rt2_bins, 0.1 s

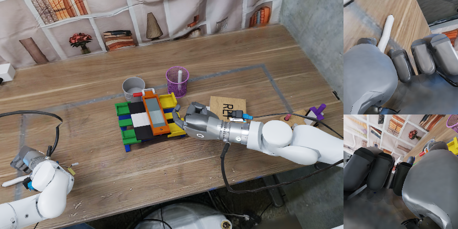R 501 -87 202, 99 3 -14, 1 -99 -10, 34, tips -36 -147 228, -31 -188 228, -10 -145 131, 11 -149 125, 27 -153 115. L 492 470 15, -8 74 -66, 99 12 0, 36, tips -30 142 236, -29 187 236, -4 146 139, 19 148 135, 33 153 123. Camera 48 86 875, 53 -15 -83, -27 -96 0

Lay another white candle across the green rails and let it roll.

0 128 128 128 128 128 128 157 128 128 128 128 128 128 128 128 128 128 128 128 128 128 128 128 128 127 128 128 128 255 133 137 124 132 118 124 128 128 128 128 128 128 128 128 128
